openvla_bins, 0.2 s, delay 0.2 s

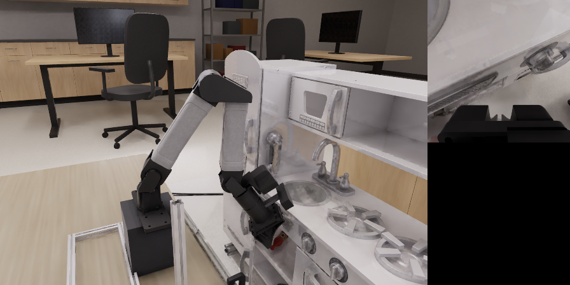R 157 299 863, 61 75 26, -4 36 -93, 7. Camera 734, 0 -94 -35

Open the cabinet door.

113 125 136 128 124 125 0
